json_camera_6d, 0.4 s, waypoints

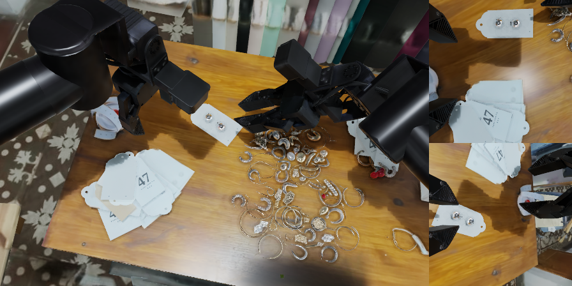R 60 -57 784, -69 10 72, 28 -87 39, 29. L -120 -54 774, 0 41 91, -60 73 -33, 78. Camera 786, 0 -41 -91
{"right": {"position": [0.060, -0.057, 0.784], "rotation": [-0.669, -0.475, -0.572, 0.285, -0.874, 0.394], "gripper": 0.029}, "left": {"position": [-0.120, -0.054, 0.774], "rotation": [0.802, 0.546, -0.243, -0.597, 0.730, -0.332], "gripper": 0.078}}

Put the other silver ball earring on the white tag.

{"done": true}
